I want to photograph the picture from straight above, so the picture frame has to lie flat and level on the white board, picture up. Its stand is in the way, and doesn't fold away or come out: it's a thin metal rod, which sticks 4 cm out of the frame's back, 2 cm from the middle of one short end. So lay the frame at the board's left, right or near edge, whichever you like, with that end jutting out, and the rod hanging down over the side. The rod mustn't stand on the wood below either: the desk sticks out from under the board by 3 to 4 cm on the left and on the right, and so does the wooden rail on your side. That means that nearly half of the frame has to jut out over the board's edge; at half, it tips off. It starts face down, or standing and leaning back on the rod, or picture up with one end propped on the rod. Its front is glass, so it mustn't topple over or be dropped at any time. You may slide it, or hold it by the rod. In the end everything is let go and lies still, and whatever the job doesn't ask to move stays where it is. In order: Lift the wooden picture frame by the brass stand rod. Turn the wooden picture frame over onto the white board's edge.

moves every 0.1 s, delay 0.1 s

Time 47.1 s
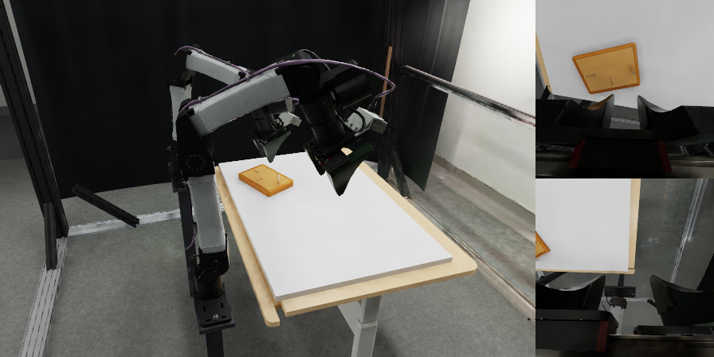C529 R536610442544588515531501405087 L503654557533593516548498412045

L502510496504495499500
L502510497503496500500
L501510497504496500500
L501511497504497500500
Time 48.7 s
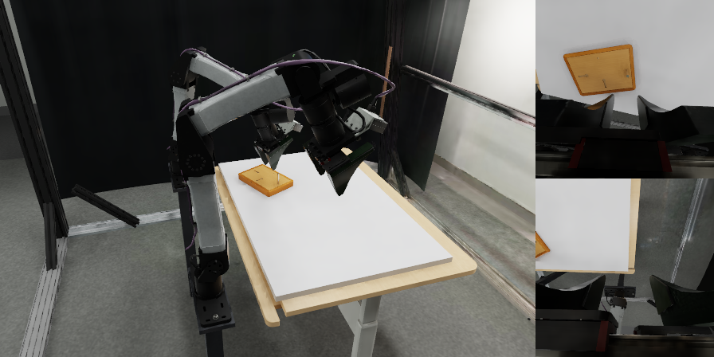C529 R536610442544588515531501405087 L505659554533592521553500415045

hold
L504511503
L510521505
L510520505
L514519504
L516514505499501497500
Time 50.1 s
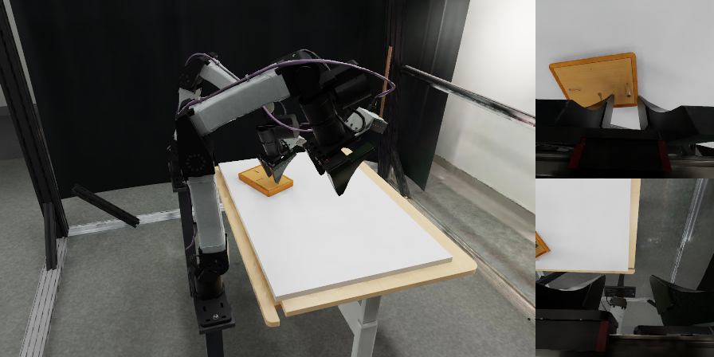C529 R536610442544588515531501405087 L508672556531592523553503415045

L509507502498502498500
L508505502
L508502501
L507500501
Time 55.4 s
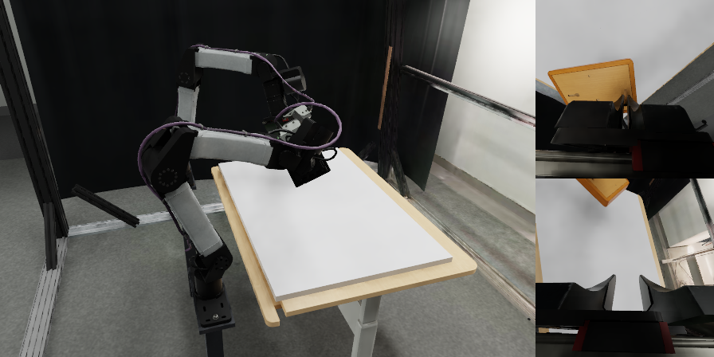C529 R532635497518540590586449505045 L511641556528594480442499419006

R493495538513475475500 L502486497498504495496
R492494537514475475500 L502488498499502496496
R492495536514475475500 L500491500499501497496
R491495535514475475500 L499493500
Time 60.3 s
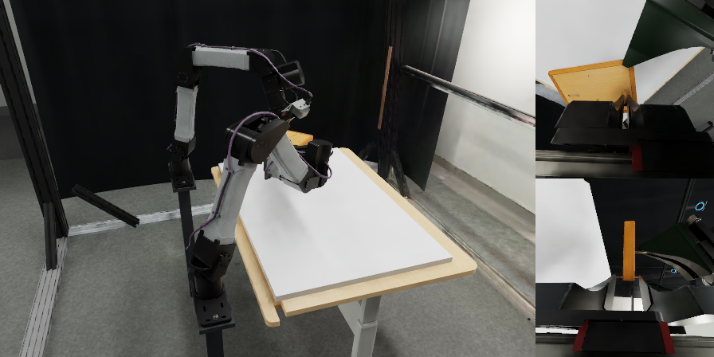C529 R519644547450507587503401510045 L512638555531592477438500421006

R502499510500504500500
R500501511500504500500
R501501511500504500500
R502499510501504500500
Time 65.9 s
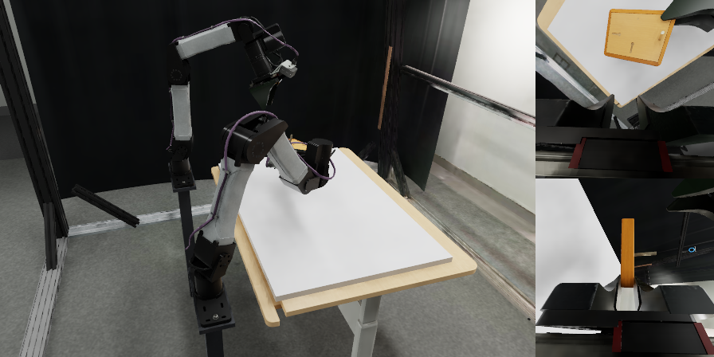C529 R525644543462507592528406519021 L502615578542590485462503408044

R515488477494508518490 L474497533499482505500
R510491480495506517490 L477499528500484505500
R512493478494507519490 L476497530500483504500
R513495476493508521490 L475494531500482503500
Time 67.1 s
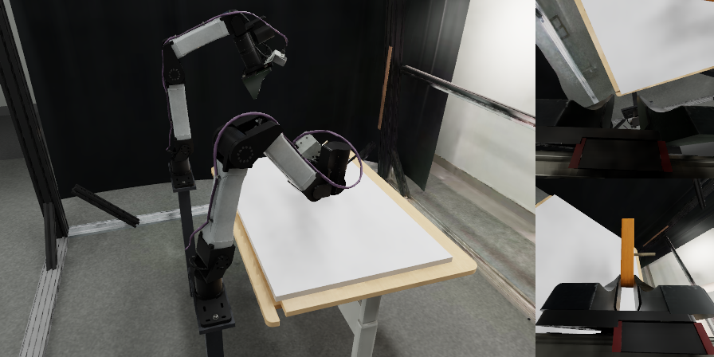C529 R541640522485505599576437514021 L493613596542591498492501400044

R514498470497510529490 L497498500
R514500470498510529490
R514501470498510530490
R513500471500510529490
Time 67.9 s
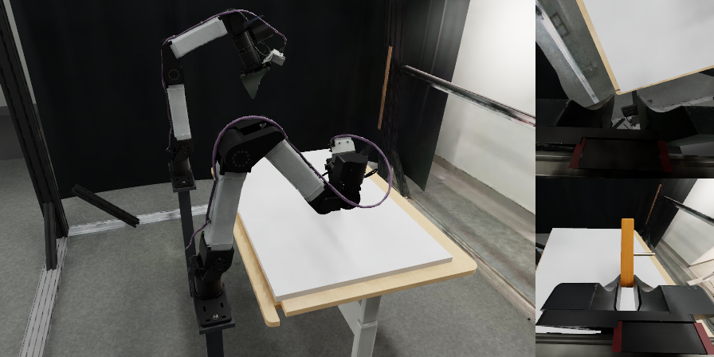C529 R553641504507504600598483494021 L491612596541591499493502400044

R516501472504510527490
R516502472505510528490
R517505472505510528490
R519509472506510529490
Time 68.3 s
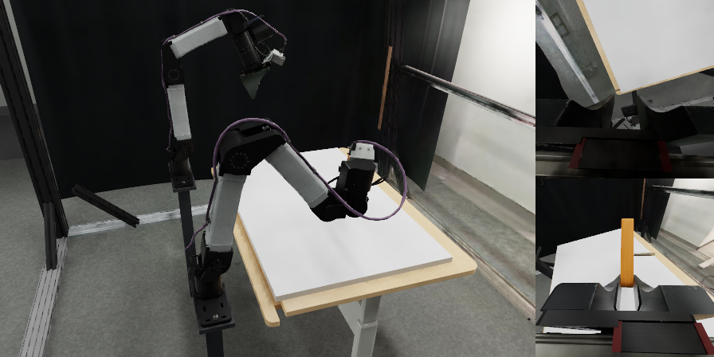C529 R558640495517503598598506483021 L491612596541591499493502400044

R520513473506510529490
R521514473507510530490
R522512473508510529490
R524510472509510528490
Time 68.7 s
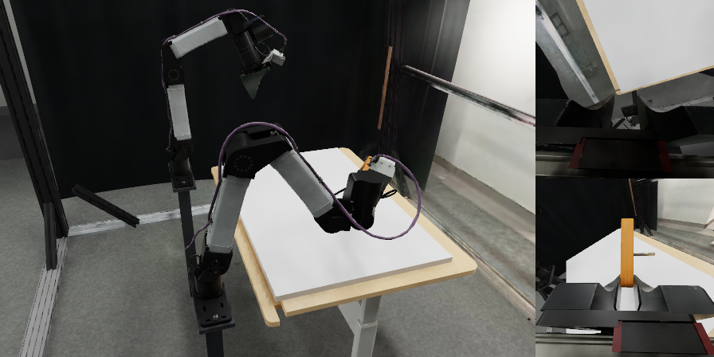C529 R563643486527503596591532473021 L491612596541591499493502400044

R526508472510510527490
R526508471511510526490
R526508471511509526490
R525509471512509526490
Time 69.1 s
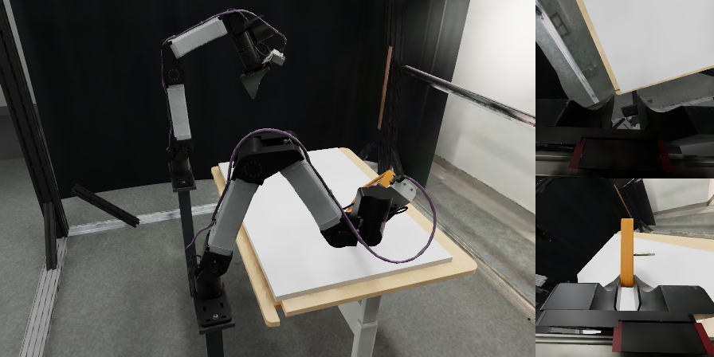C529 R569646477537503593577555468021 L491612596541591499493502400044

R526510471513509526490
R524511471513509526490
R525512471514508527490
R525513470515508527490
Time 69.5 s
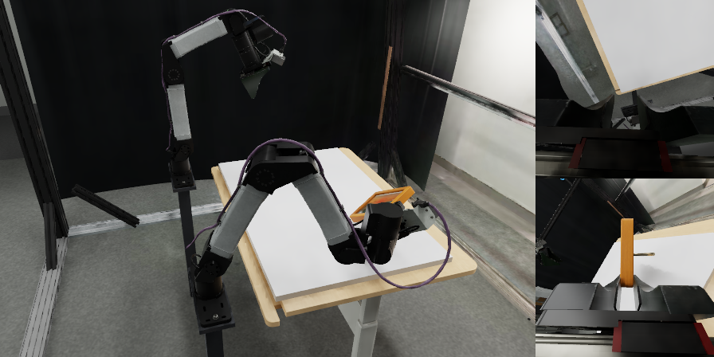C529 R576649468545502589559574468021 L491612596541591499493502400044

R526514469515508526490
R524516469516508526490
R524517469516508526490
R524517469517507526490
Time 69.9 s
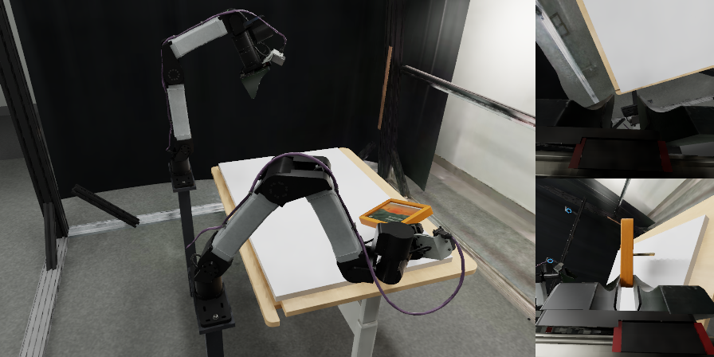C529 R583653459552501585539589475021 L491612596541591499493502400044

R524518468518507526490
R524523468518507526490
R522527470518506525490
R517523478514505520490
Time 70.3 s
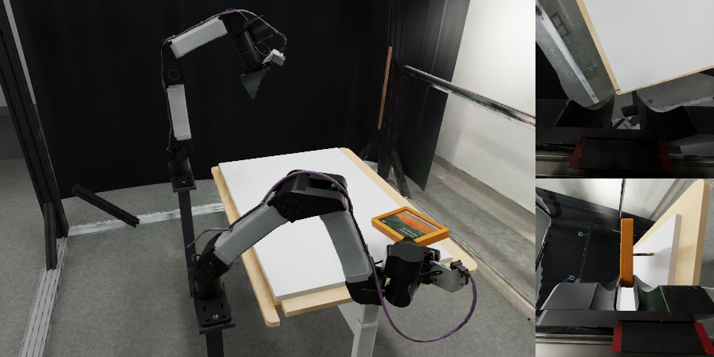C529 R589659449558500581518598487021 L491612596541591499493502400044

R512524485511503515490
R508523491507502510490
R508524493505502507490
R506525493504502507490
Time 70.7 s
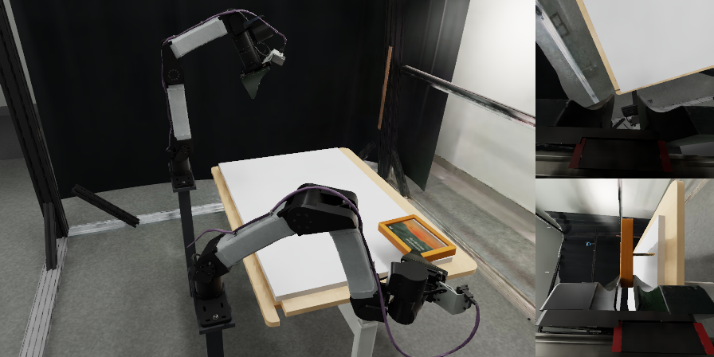C529 R592665446560500580506600495021 L491612596541591499493502400044

R505522493504502506490
R506519492504502505490
R506517492503502505490
R506517492503502505490
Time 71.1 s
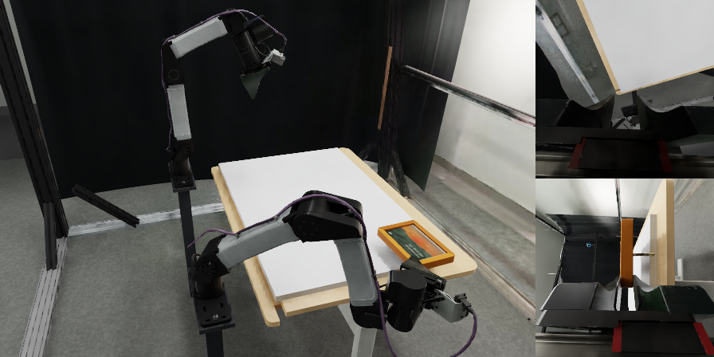C529 R592669445560500580504600497021 L491612596541591499493502400044

R505517492503502505490
R505518493503502505490
R504516493503502505490
R504513494503501505490
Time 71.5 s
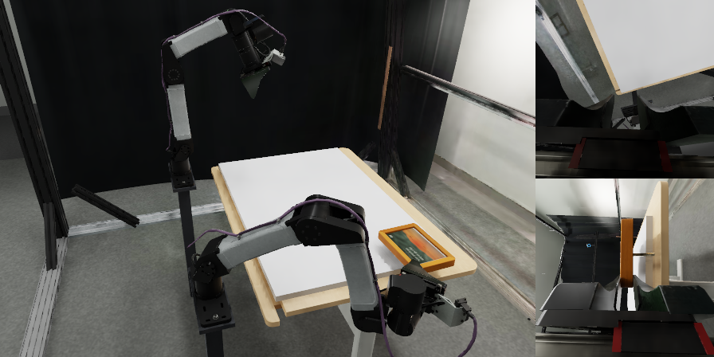C529 R593672445561500579504600497021 L491612596541591499493502400044

R504510494503501505490
R504509494503501505490
R503510494503501505490
R503511494503501505490
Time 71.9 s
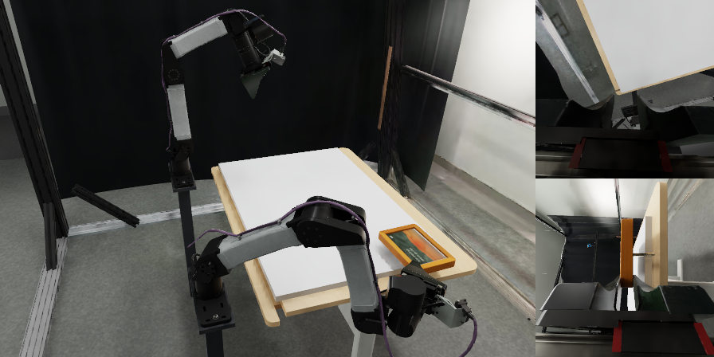C529 R593672445561500579504600498021 L491612596541591499493502400044

R502510495502501505490
R501506497501501504490
hold
hold
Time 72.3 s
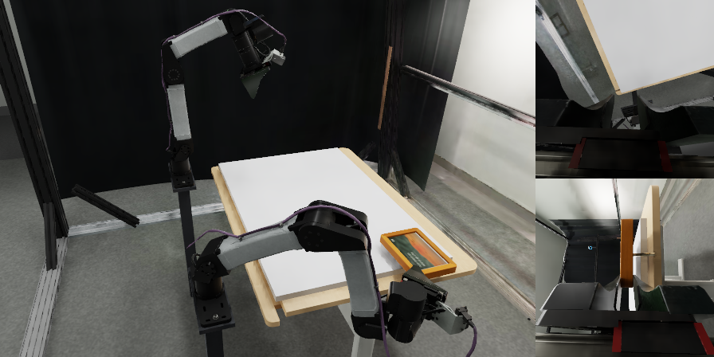C529 R594675443562500579501600499021 L491612596541591499493502400044

hold
hold
hold
hold
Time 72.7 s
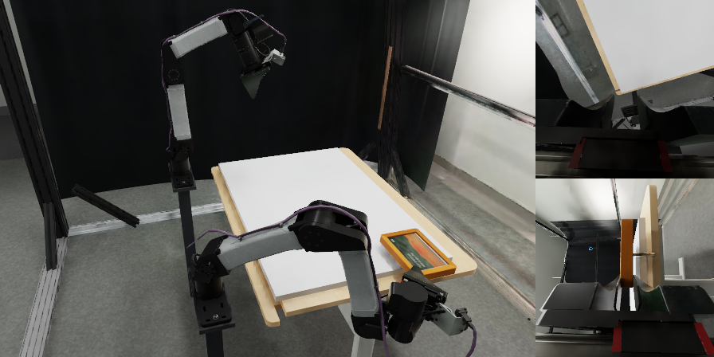C529 R594675443562501579499600500021 L491612596541591499493502400044

R501498501
R501498501
R500497501
R500497501
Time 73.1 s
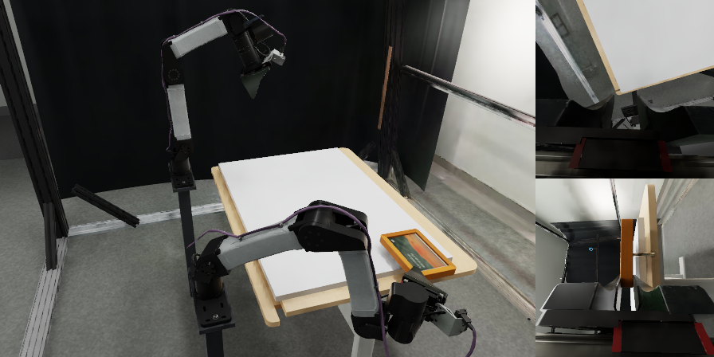C529 R594675443562502579498600500021 L491612596541591499493502400044

R500500501
R500503501
R500506501
R500509500
R500511500500500499490
R500515501
R499518501
R498517501
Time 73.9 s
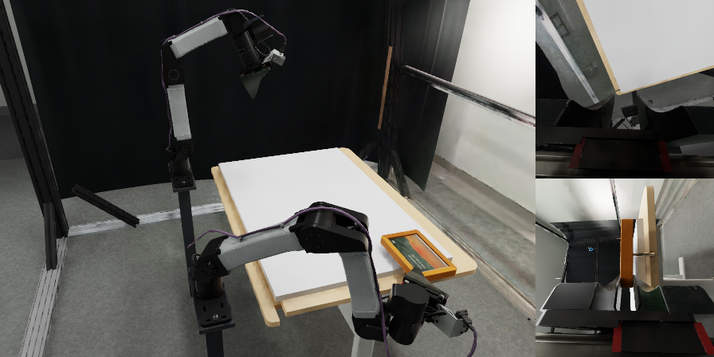C529 R594677443562502579497600500021 L491612596541591499493502400044

R498515501
R499514501
R499512501
R498510501
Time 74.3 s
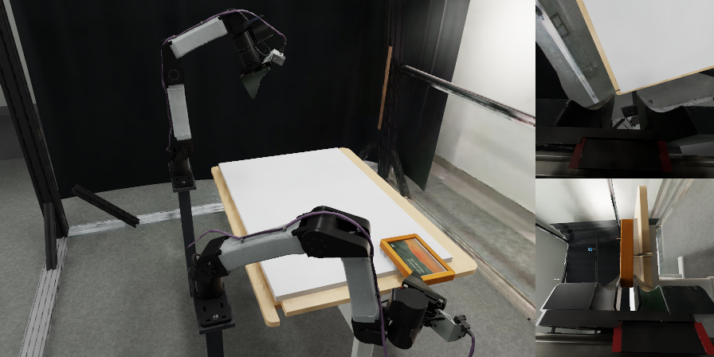C529 R594680443562502579497600500021 L491612596541591499493502400044

R498509501
R498508501
R498508502
R498508501
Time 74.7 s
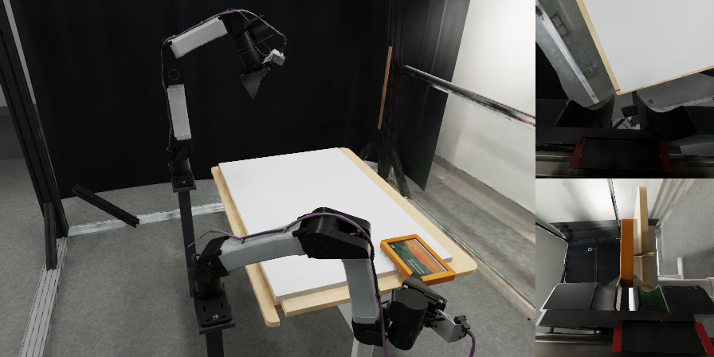C529 R594680443562501579498600500021 L491612596541591499493502400044

R498508501
R498507501
R498506501
R498506501
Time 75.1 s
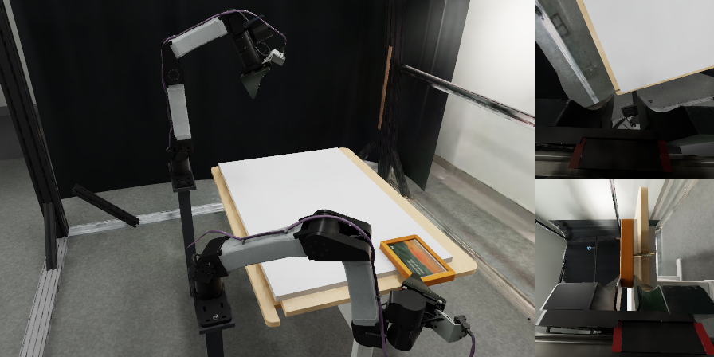C529 R594681443562500579501600499021 L491612596541591499493502400044

R498506500
R498506501
R498505500
R498505501
R498505500
R498505501
R498505500
R498505501
R498505500
R500500500500500500490
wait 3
R500499500500500500523
R500498500500500500523
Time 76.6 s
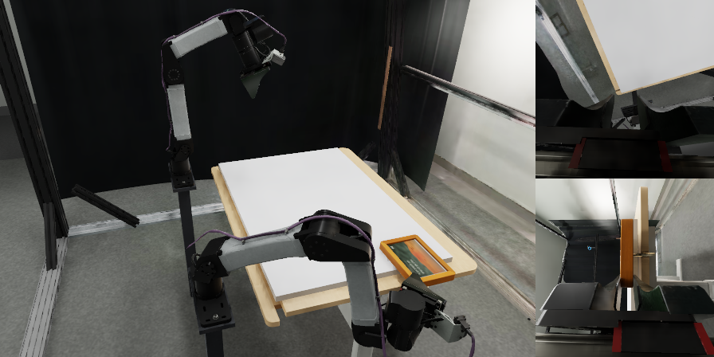C529 R594681443562500579501600499022 L491612596541591499493502400044

R500498500500500500520
R501493500
R501490500499500497500
R501490500499500497500
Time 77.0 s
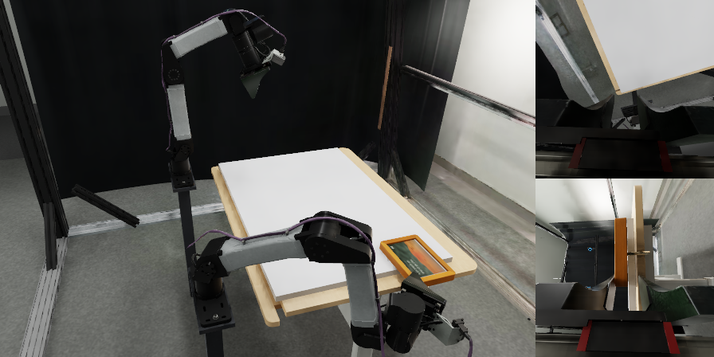C529 R594683443562501579498600500043 L491612596541591499493502400044

R502490500499500496500
R502489499499500496500
R502489499499500496500
R502489499499500496500
R502489500499500496500
R502489500499500496500
R502490499499500496500
R502490499499500496500
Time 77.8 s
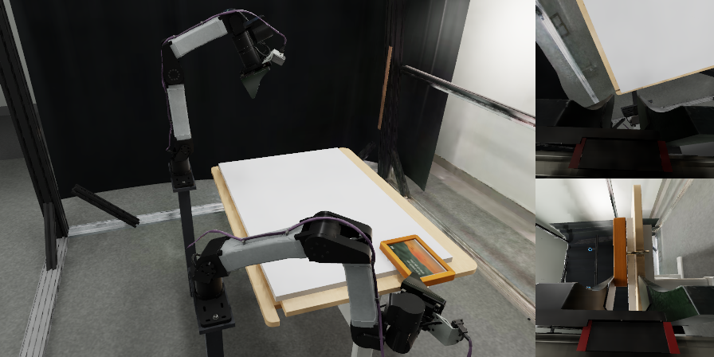C529 R594683443562501579497600500043 L491612596541591499493502400044

R502491499499500497500
R502491500
R502492500
R502493500
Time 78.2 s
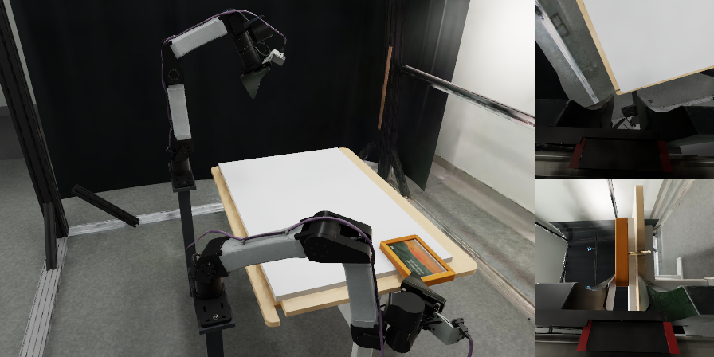C529 R594682443562501579499600500043 L491612596541591499493502400044

R501496499
hold
hold
hold
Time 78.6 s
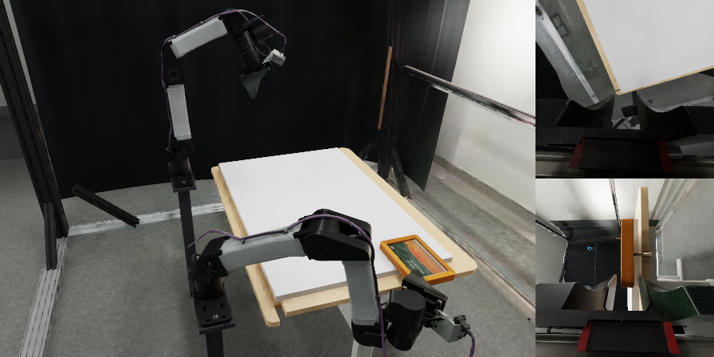C529 R594680443562500579500600500043 L491612596541591499493502400044

R498501489
R496501478
R495501469
R495501467
R495501473
R497502485
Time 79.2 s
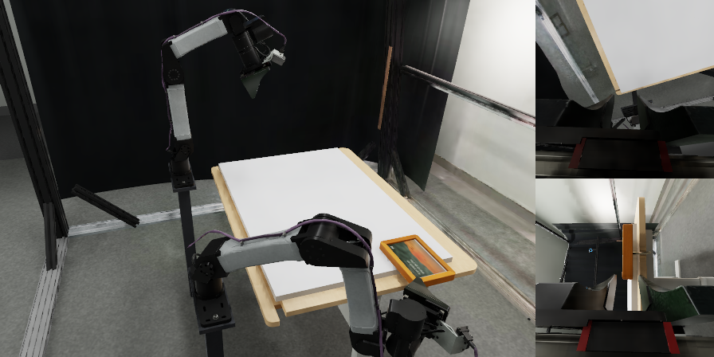C529 R593680434564500577501600499043 L491612596541591499493502400044

R496504490500497501500
R496505491501497502500
R496506488501497502500
R497506486501498502500
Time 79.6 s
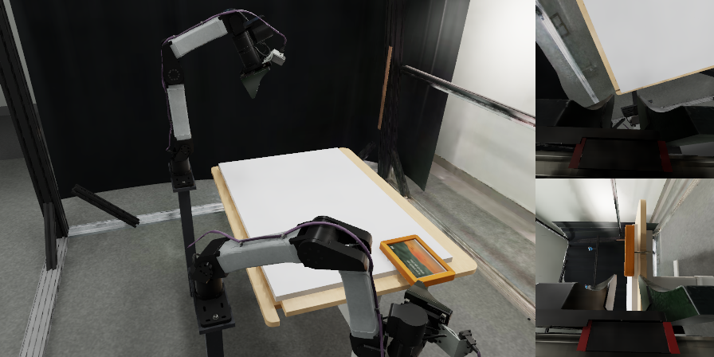C529 R593679431563499577503600499043 L491612596541591499493502400044

R497507487501498503500
R496509489501498504500
R496510490502498504500
R497509492502498504500
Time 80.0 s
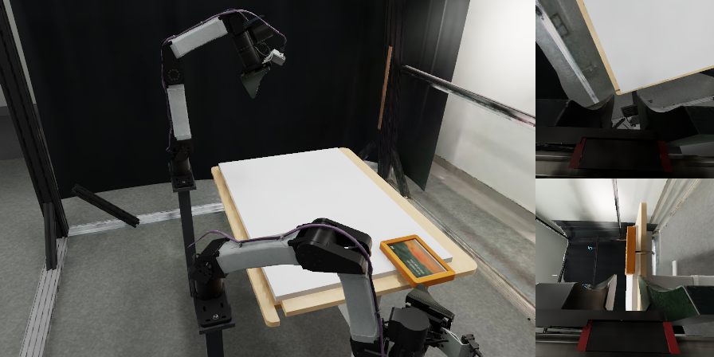C529 R592678428563499577504600498043 L491612596541591499493502400044

R498509494502498504500
R498510496502498504500
R498511497502498505500
R498511497502498505500
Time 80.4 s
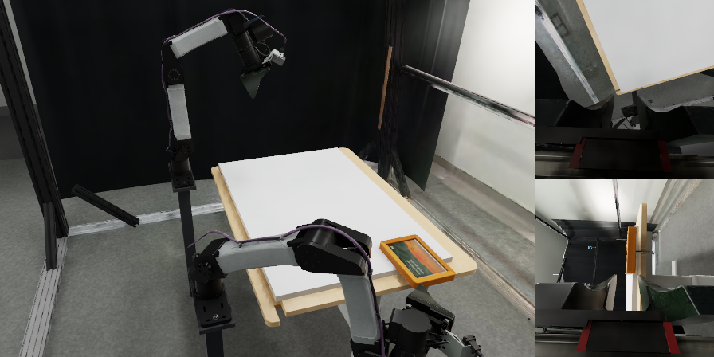C529 R592678427563499578505600498043 L491612596541591499493502400044

R498511497502499505500
R498511498502499504500
R498511499502500504500
R498511500502500504500
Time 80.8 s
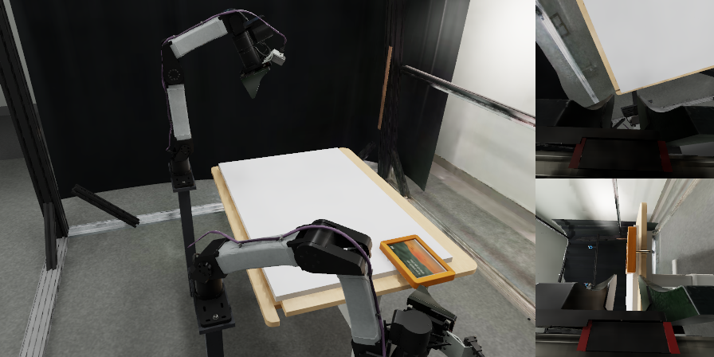C529 R592678426562499578504600498043 L491612596541591499493502400044

R498511501502500504500
R499508501501500503500
R499504500
hold
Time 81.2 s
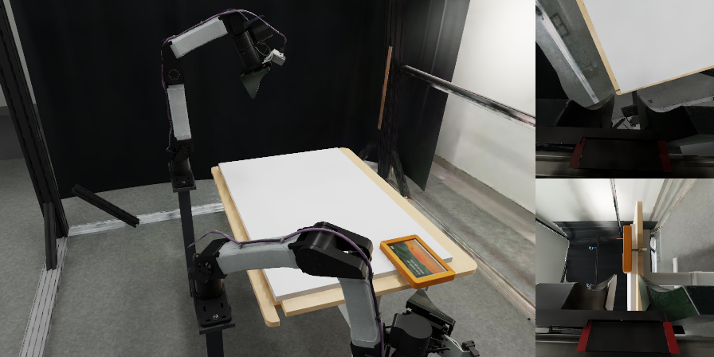C529 R592680426562500578500600500043 L491612596541591499493502400044

hold
hold
hold
hold
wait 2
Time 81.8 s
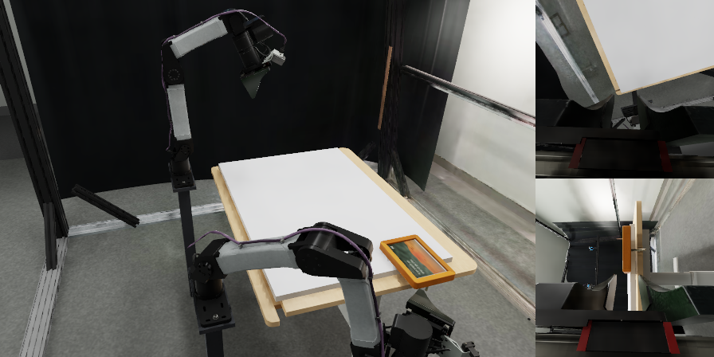C529 R592681426562500578500600500043 L491612596541591499493502400044

hold
hold
hold
hold
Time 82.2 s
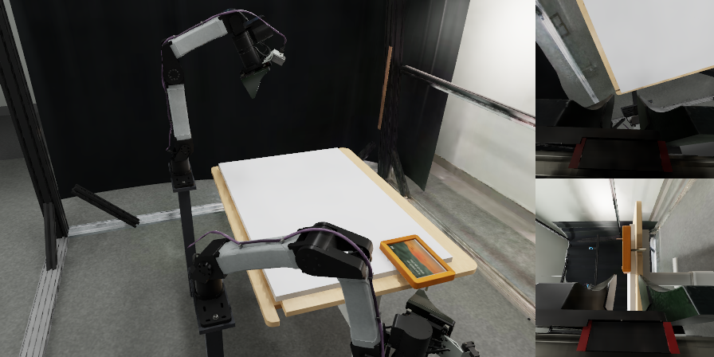C529 R592681426562500578500600499043 L491612596541591499493502400044

hold
hold
hold
hold
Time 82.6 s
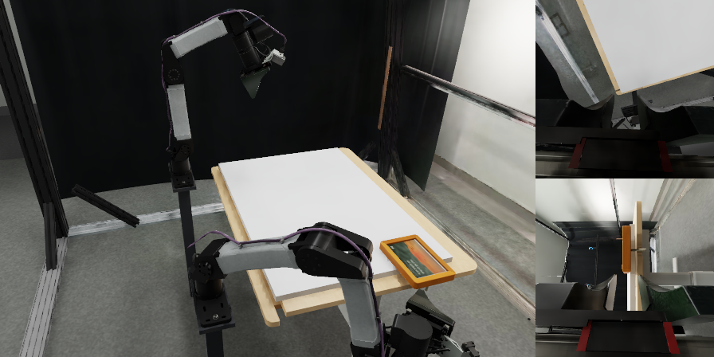C529 R592681426562500578500600499043 L491612596541591499493502400044

done
